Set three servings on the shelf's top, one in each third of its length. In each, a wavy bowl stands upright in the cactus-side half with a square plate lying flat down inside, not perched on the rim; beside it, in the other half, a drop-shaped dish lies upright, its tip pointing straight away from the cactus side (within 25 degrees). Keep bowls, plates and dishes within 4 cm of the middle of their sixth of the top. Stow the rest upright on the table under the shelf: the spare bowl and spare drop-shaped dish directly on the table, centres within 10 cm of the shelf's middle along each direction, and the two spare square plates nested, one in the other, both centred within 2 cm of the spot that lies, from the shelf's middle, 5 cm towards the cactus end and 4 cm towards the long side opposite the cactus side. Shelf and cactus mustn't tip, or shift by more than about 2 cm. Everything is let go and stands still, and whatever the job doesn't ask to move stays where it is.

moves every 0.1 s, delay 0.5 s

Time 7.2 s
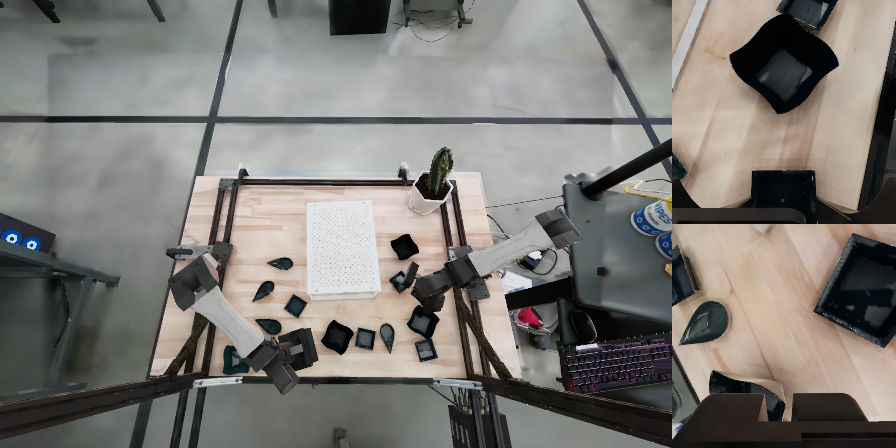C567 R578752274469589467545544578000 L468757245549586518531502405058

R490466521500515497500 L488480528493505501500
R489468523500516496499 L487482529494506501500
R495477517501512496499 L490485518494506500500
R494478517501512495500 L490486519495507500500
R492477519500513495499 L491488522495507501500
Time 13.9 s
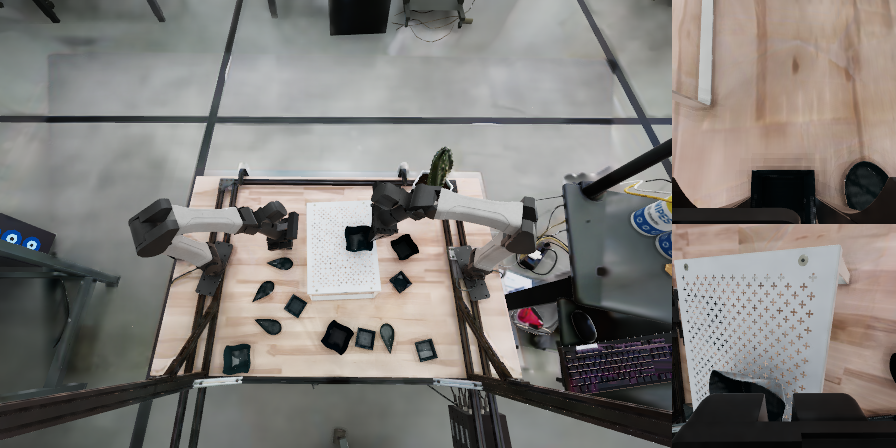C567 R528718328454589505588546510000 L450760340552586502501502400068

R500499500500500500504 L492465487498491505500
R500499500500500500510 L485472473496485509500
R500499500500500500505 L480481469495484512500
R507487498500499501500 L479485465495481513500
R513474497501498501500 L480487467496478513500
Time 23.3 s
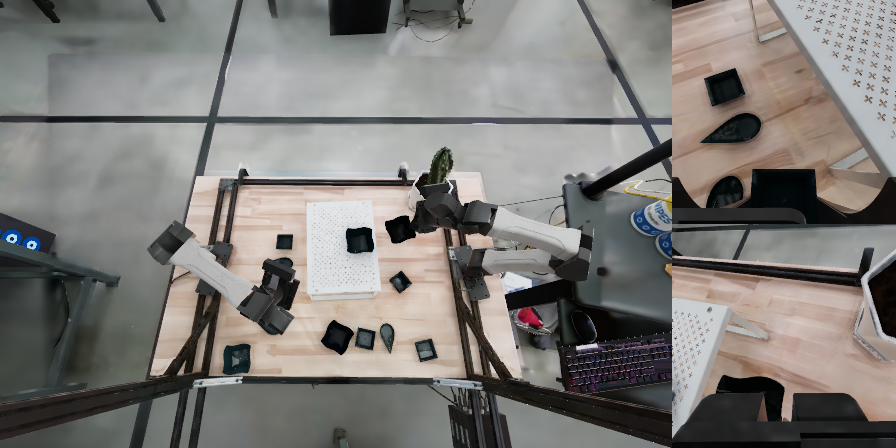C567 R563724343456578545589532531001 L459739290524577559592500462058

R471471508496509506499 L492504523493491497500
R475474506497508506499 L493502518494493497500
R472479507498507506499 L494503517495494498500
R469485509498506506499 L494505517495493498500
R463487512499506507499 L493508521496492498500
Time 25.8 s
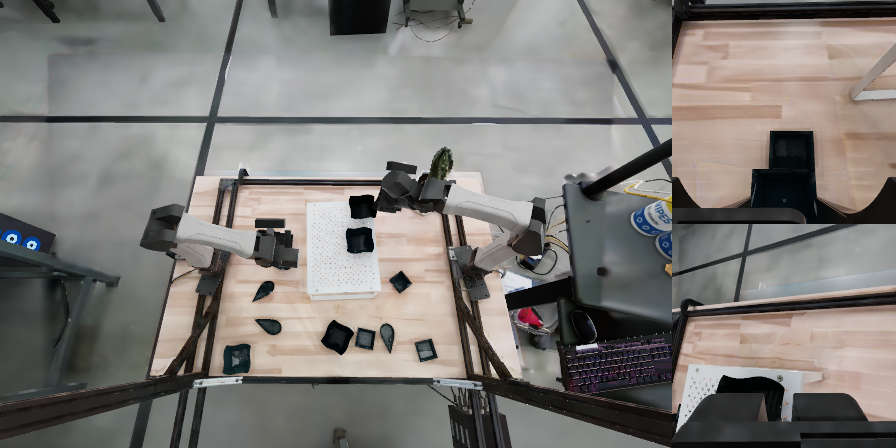C567 R532715356458576550590543510001 L450747327496578562600504502058

R497498499 L501500498
R499501498 L499501498
R500501498
hold
hold
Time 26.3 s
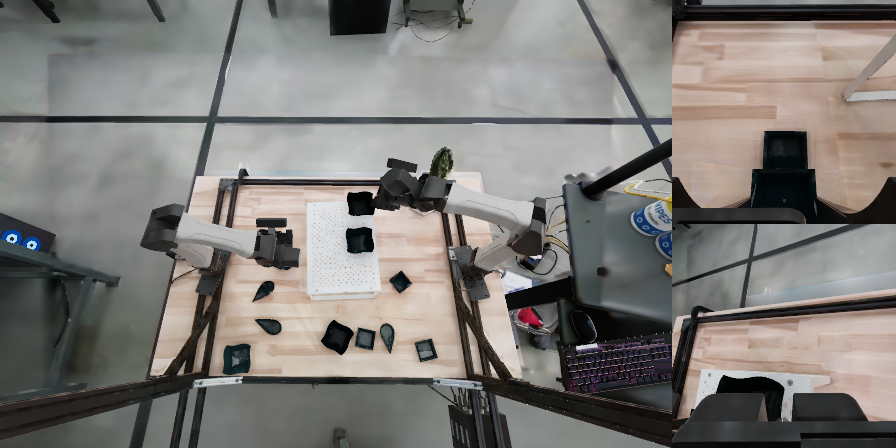C567 R530712357456573552588547509001 L452746326497578562600502502058

hold
hold
hold
hold
L501507512
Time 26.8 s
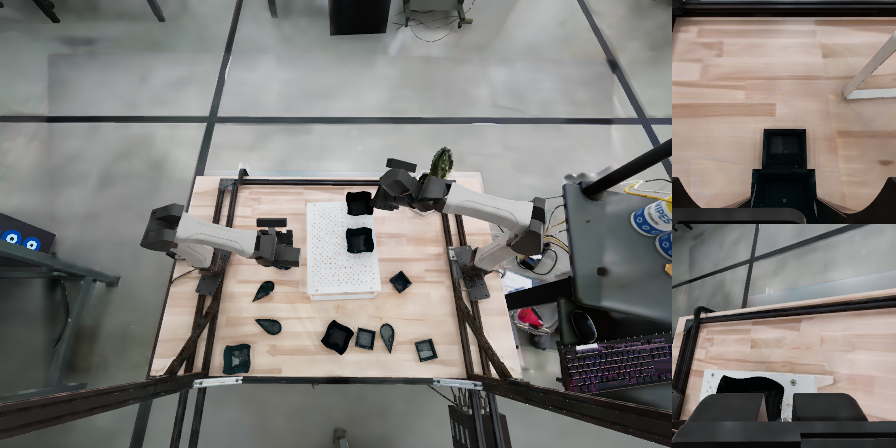C567 R529712357455573552588547509001 L452746326497579561600502502058

L503514523502500500500
L502518530503501501500
L500522530504502502500
L499518525505503502500
L500514522505503501500
L500509516505503501500
L498506511505502501500
R499509500500501499499 L496505507504501502500
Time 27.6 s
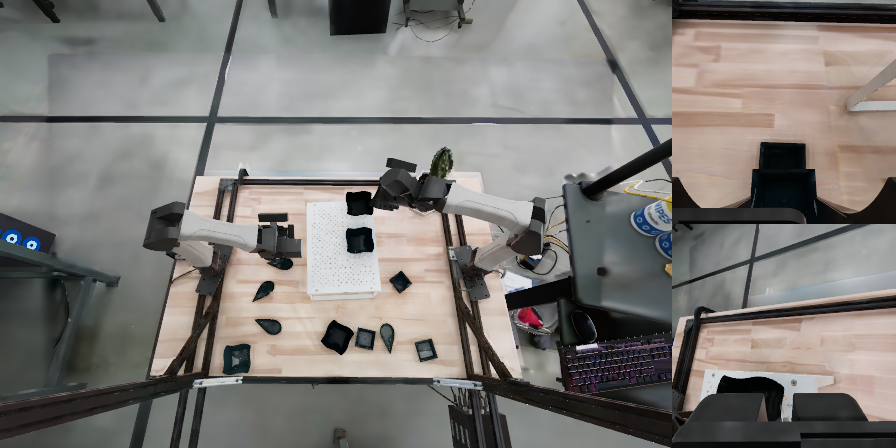C567 R529712357455573552588547509001 L453749332496579561600502504058

R498518500500502498499 L494505505504501502500
R497524499500502497499 L493505505504500502500
R496529499500502497499 L493505505504500502500
R498530501500503496499 L497509504503500500500
R499526503500504497499 L502513503503501498500
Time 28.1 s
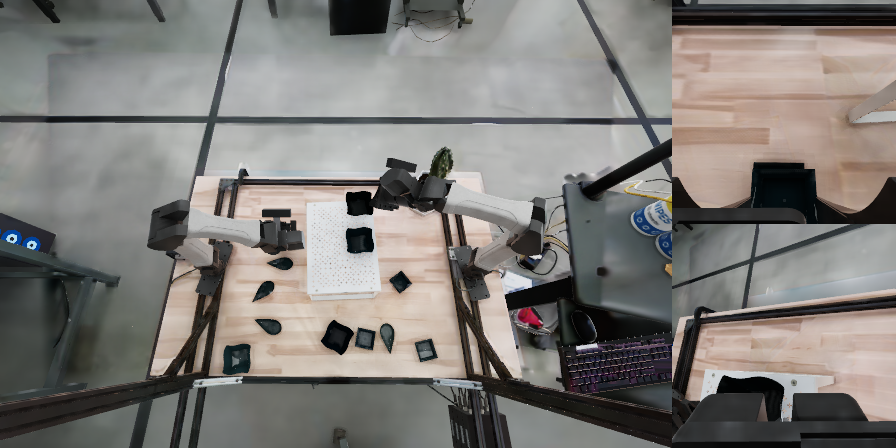C567 R529712357455573552588547509001 L454752337498579561600501502058

R499519504501504499499 L502514502502501498500
R499514504501503500499 L501512501
R500513504501503499499 L502506500
R500512504501503499499 L502502500
R500512504501503499499 L502501500500500499516
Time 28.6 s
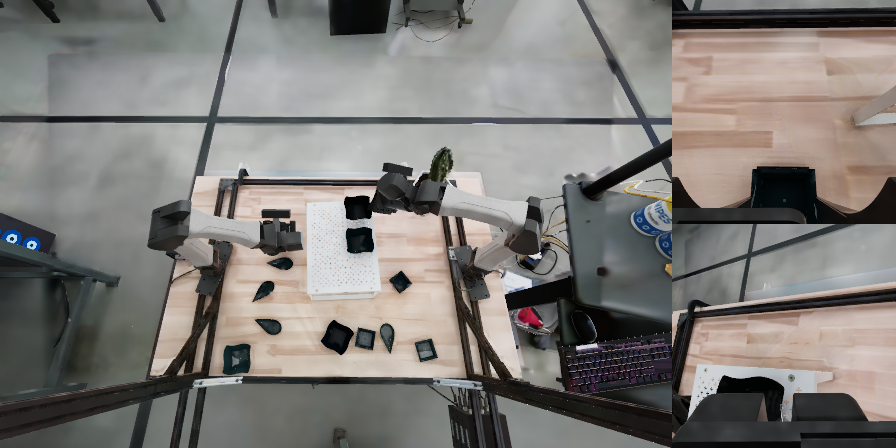C567 R528716355457575550589545510001 L453754338497577564600502502058

R501512503 L501501500500500500516
R501511503501502499514 L500500499500500500512
R501507502501501499509
R500502501501501500516 L499484499499501500500
R499500501 L497470498499502501500
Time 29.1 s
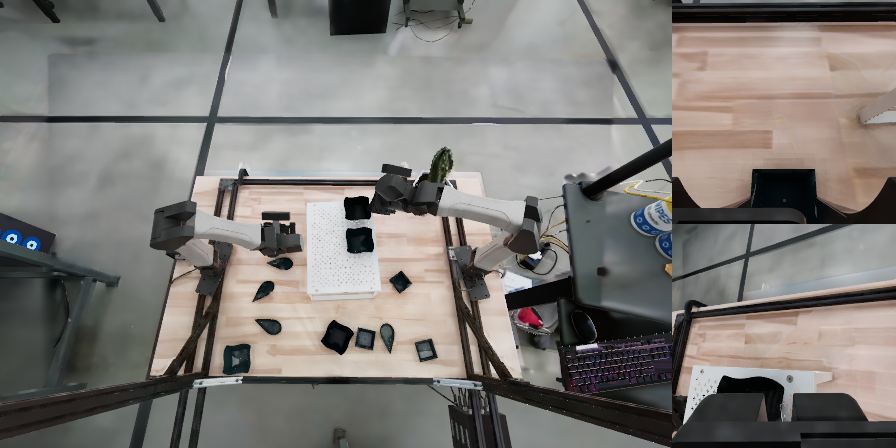C567 R527717356457575551589545509001 L452758339498576564600501501059

R500500500500500500505 L497464498
R509488500 L498465495495506502500
R517475500 L495474492491510504500
R521467500499499499500 L490483489489512507500
R528471487498497498500 L485490488486516510500
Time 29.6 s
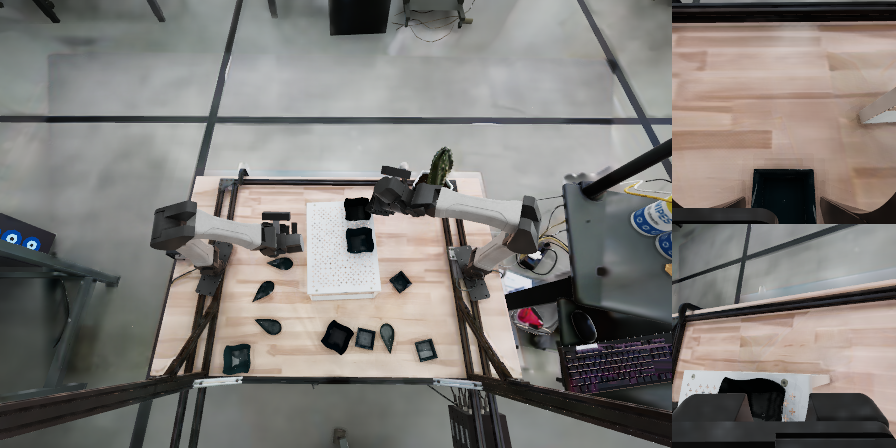C567 R528720356459574553589544507014 L452758339498576564600502501072

R533475477498496497500 L484493488485520511500
R538483468498495496500 L484495489484523510495
R541494464497495494500 L485497489484525509495
R541507459496494491500 L487498489485526507492
R540513459496495490500 L490499490486527506500
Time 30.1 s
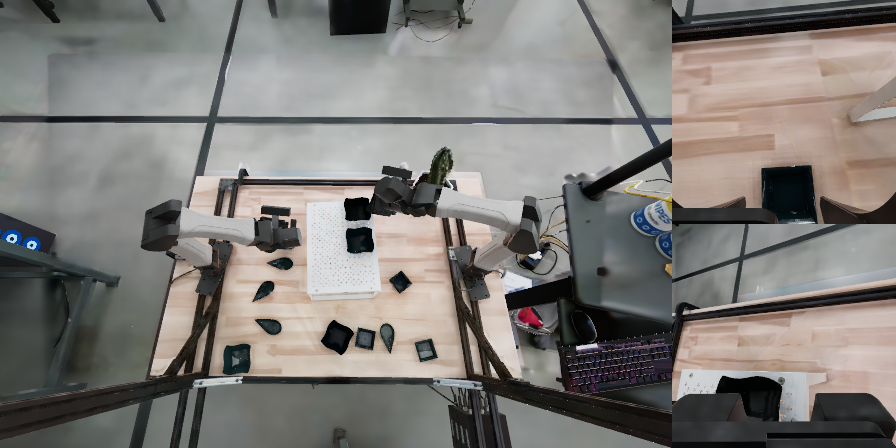C567 R529719356460575553590543507016 L451750338499579561600506493072

R533510470497496491500 L495498491489522503500
R532510470498496492511 L498496492490522501496
R531511469498496492511 L497495493490523500495
R527509474499497493506 L498495494491519499500
R527511473499496492508 L497495495491520498500
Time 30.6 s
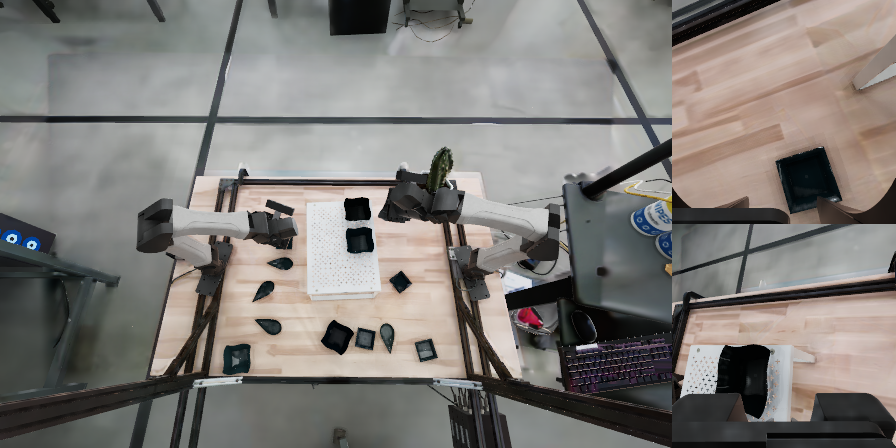C567 R539714346458576550590542512016 L445750337501587549593517468062

R527513473499495492508 L497495494491523498494
R525511477499496493507 L498495494492519498495
R526512474500495491510 L499494495493521497494
R525513473501495491510 L498494495492523497500
R523511478500495492507 L499494496493519496500
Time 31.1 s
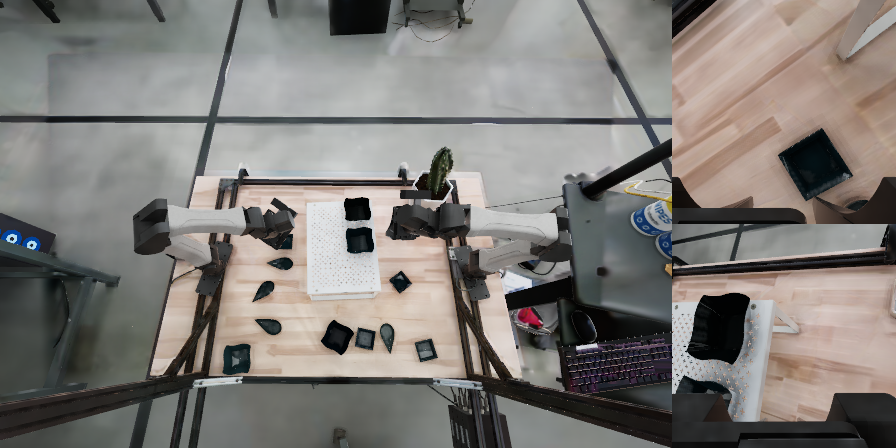C567 R545720333460580545592535518029 L441750337506592539582518445057

R525515477501495490509 L499493496494521496496
R525517477502495489509 L499493495494523495500
R523515480502495490507 L499494495495520495500
R524519476503493488512 L498493496495521495500
R525522477504493487512 L498493495495523494500
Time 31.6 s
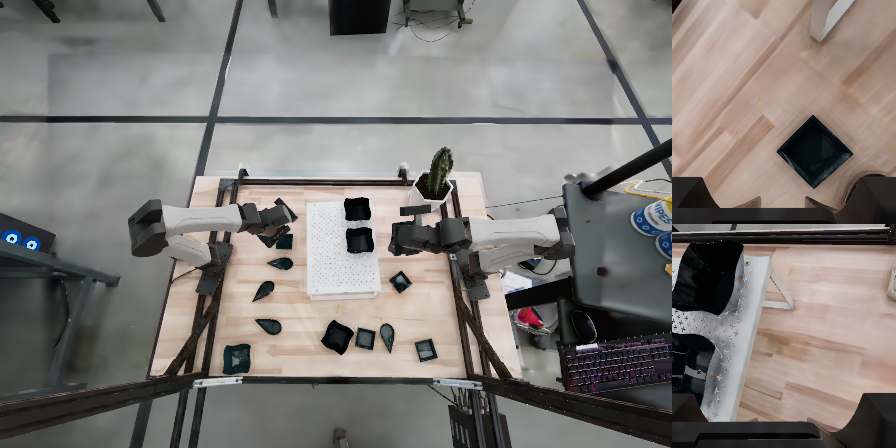C567 R550726322463583542592528527048 L439749338512595530567514427043

R523519482504494488508 L499494495495520495500
R525520478505493488500 L497494494495522494500
R525518478506492489500 L495493493495524494500
R522514483505494491500 L495494493495520495500
R522516485505493491505 L494494493496520495500
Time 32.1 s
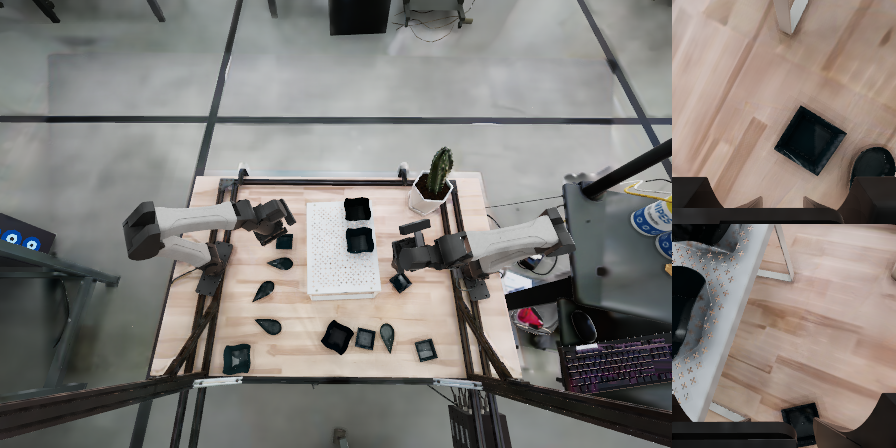C567 R554732312465585540591520536066 L437748339519596522549510413039

R519515489506493492505 L493496492496521496500
R517513493506494493500 L492497492496517496500
R513514493505494495500 L492497492497517496500
R509513497503496497500 L493498491498516495500
R505513497502497499500 L493498491498516495500
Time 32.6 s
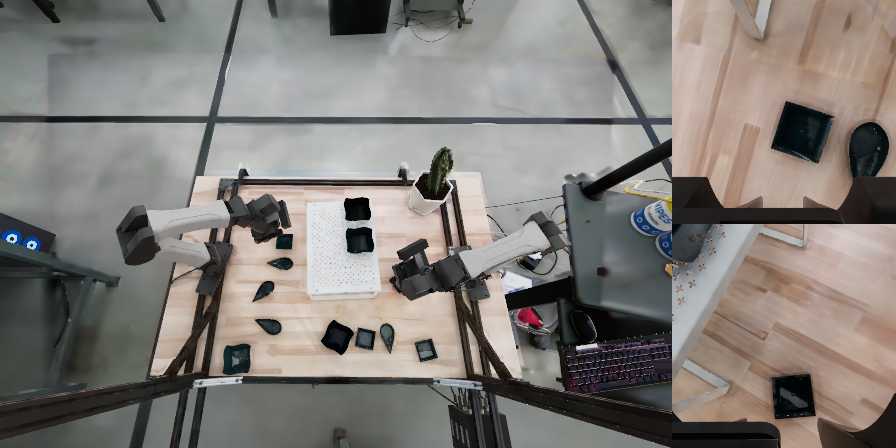C567 R560739300468586539586510549069 L435747340527595514528506404039

R501509496 L495497492498512496500
R498506498 L498499493498509496500
R496505501 L499501492498507497500
R497506504500500500500 L499503492498506497500
R497507505 L501502494498505496500
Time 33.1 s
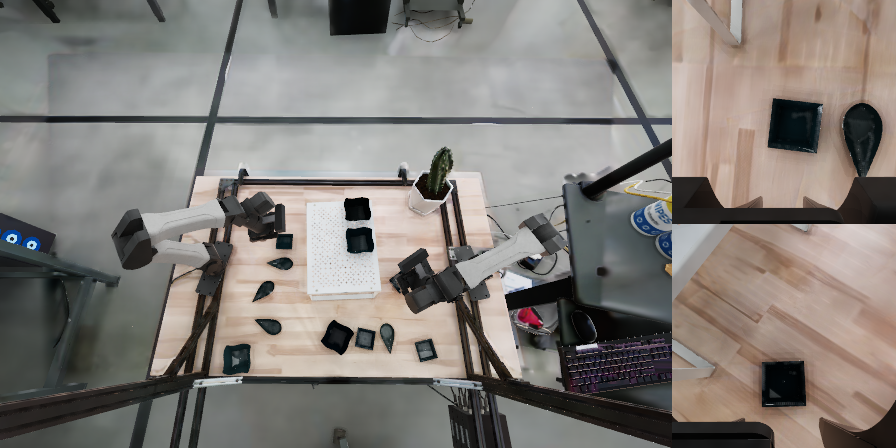C567 R564746297470586542583501556072 L433747341533594508510505401039

R497507505 L504501496499504495500
R497507506 L505501497499504495500
R498504506 L506499498499503495500
R498502504 L506498497499502495500
R499500503 L505497497499502496500
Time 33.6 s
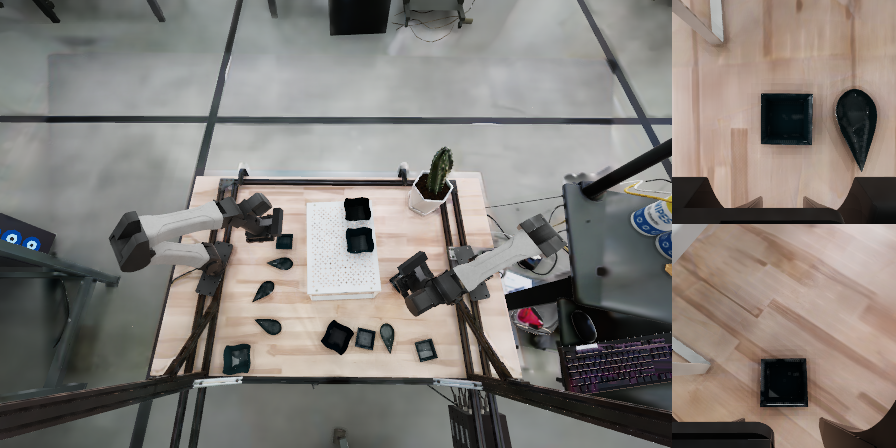C567 R564749296469586542582501557072 L431749340533594505501505400039

R500500503 L504497496498501496500
R501499503 L504497496498501496500
R501499504 L504497496498501496500
R501499503 L503497497499501497500
R501499502 L502498498
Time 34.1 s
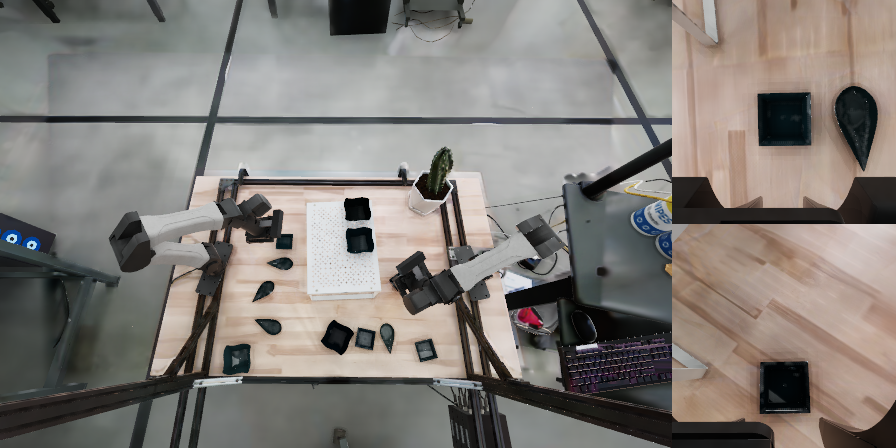C567 R563751296469585542582502557072 L431750340534594505498506400039

L501499499
hold
hold
hold
hold
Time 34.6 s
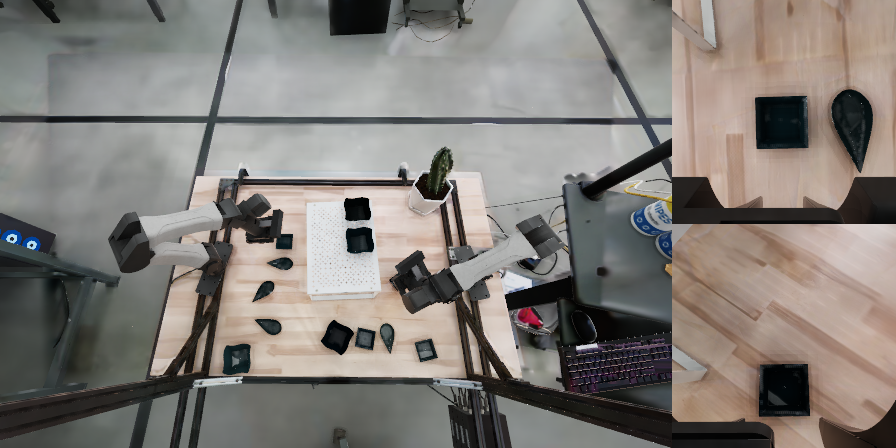C567 R563751297469585542582501557072 L432750340537593503497505400039

L503508501499499498500
L506515501499498496500
L507519501498498495500
L509518502498498495500
L510514503498498496500
L509511503499498496500
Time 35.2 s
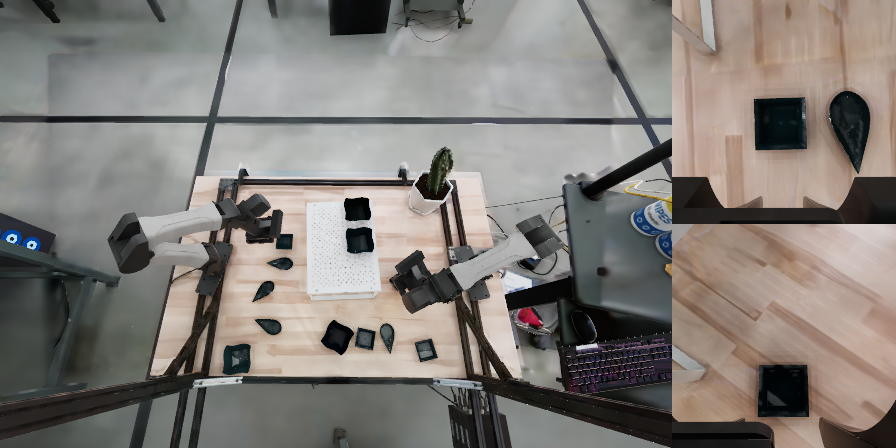C567 R563751297470585542582500558072 L432750340538593503497504400039

L507508501499498498500
L504505501
L503503500
L501504499498498501500
L500504498497498501500
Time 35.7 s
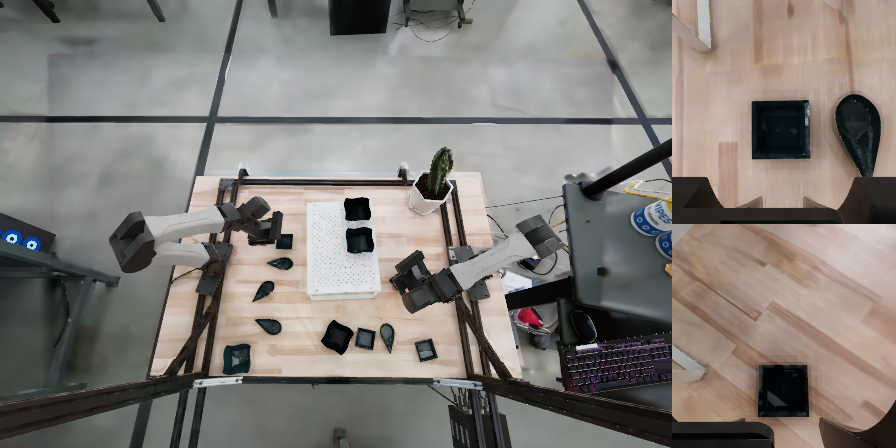C567 R563751297470585542582500558072 L433756340542591502498503400039

L499504498497498502500
L513505499498499495500
L527504501500500488500
L539502500501501482500
L545500500501501478500
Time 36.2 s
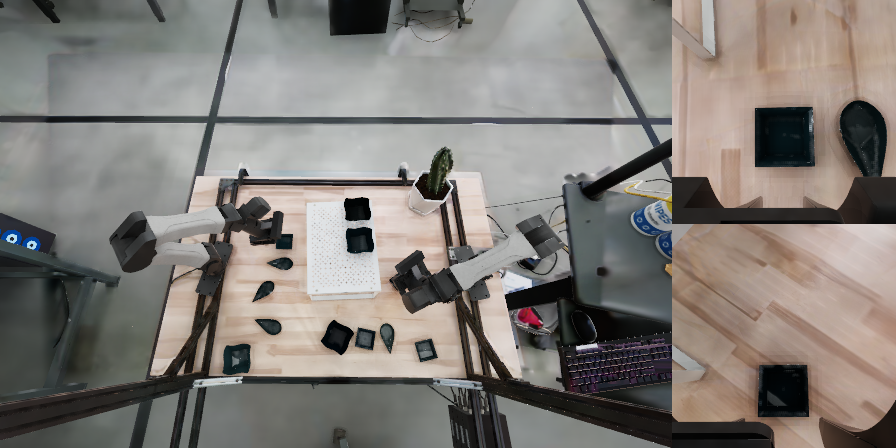C567 R563751297470585542582500558072 L435756340545589503498504400039

R497506503499500499500 L548496499501502477500
R494513507 L549493500500502476500
R493516509498499498500 L547491500500502477500
R492520507 L545491499501502478500
R495518503499497499500 L541491498501502479500
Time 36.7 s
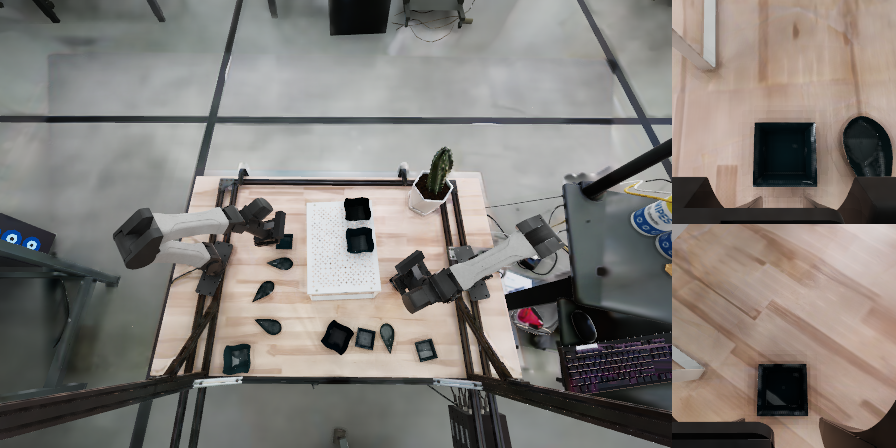C567 R564751297470586542582500558072 L440759340552585502500503400039

R496515499499497499500 L539490498501501480500
R496510497 L537490499500501481500
R496509498 L536490499500501481500
R497509499 L534490499500501482500
R497509499 L532489498501501482500
